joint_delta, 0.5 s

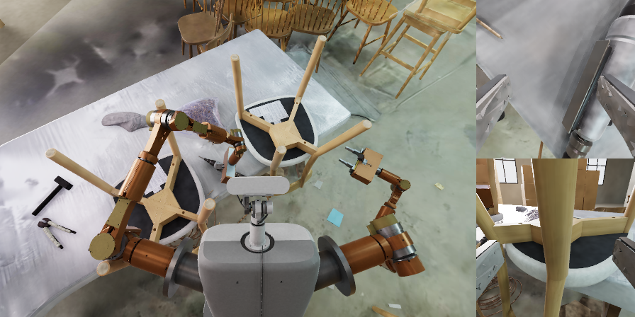R joints 134 -72 -37 -87 100 90 -78, 465 -460 177, 56 83 0, 83 -56 4, 68. L joints 128 -93 -118 -74 58 -54 21, 417 131 78, 3 32 -95, 100 -9 0, 52. Camera -92 41 1232, 46 1 -89, -1 -100 -2

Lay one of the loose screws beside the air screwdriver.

R503500497500500500500501 L443552563320428686191476
